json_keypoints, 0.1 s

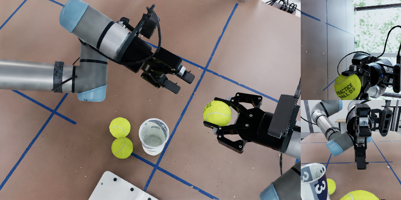R 367 -73 223, 2 92 -40, 100 -2 0, 65. L 383 11 262, -3 -97 -26, 0 -26 97, 87. Camera 148 -15 771, 30 16 -94, 46 -89 0
{"right": {"points": [364.5, -183.3, 270.9, 324.3, -72.4, 223.0, 409.5, -74.1, 223.3]}, "left": {"points": [386.2, 127.1, 293.1, 383.0, -2.7, 313.8, 383.3, 25.1, 210.3]}}

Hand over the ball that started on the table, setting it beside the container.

{"right": {"points": [301.1, -175.6, 218.0, 280.5, -80.5, 144.1, 326.1, -81.4, 144.4]}, "left": {"points": [402.2, 231.7, 319.9, 399.3, 101.8, 340.6, 399.8, 129.8, 236.7]}}
